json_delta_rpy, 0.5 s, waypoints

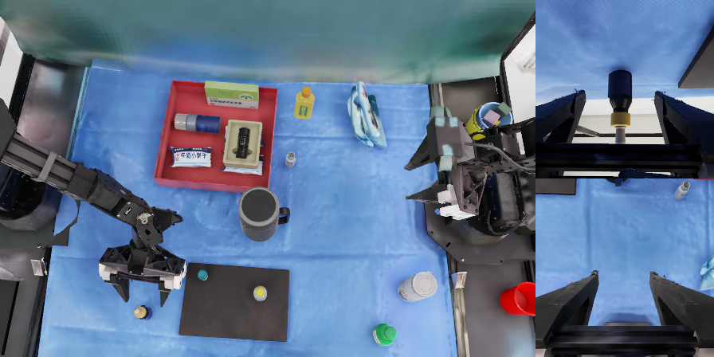R -5 -269 244, 0 57 -82, 100 1 1, 46. L -189 205 42, -61 7 -79, -12 -99 1, 64. Camera -272 -29 942, 35 0 -94, 3 -100 1

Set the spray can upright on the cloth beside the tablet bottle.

{"right": {"position": {"x": 0.0, "y": 0.0, "z": -0.1}, "rotation": {"roll": -0.1, "pitch": 0.0, "yaw": 0.0}, "grip": 0.66}, "left": {"position": {"x": 129.4, "y": -21.8, "z": 54.8}, "rotation": {"roll": -4.0, "pitch": -2.7, "yaw": 30.9}, "grip": 0.94}}
